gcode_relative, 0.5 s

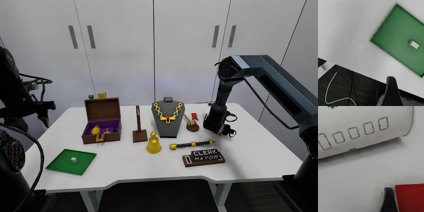R 451 -336 16, 64 -52 -56, -64 -77 -1, 47. L 229 402 222, 23 10 -97, 39 -92 -1, 49. Camera -175 34 505, 87 -5 -48, -6 -100 0

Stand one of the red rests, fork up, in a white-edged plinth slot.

T1 G91 G1 X-0.3 Y0.6 Z0.0 A0.0 B0.0 C0.0 S47.8
T2 G91 G1 X0.0 Y0.0 Z0.0 A0.0 B0.0 C0.0 S49.5
